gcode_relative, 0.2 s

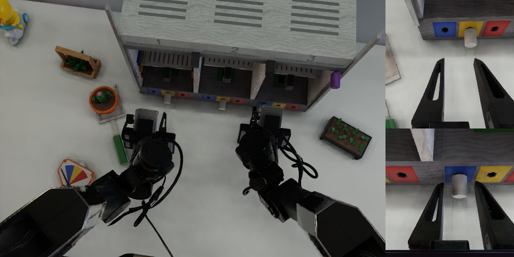R 426 -75 26, 89 3 -46, 4 -100 1, 33. L 371 163 45, 88 4 -47, 3 -100 -1, 33. Camera 147 42 855, 25 4 -97, 16 -99 0

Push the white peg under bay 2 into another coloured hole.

T1 G91 G1 X-19.9 Y13.0 Z11.9 A0.3 B-1.3 C0.8 S34.0
T2 G91 G1 X-19.7 Y38.5 Z16.2 A-0.4 B0.8 C0.7 S33.8
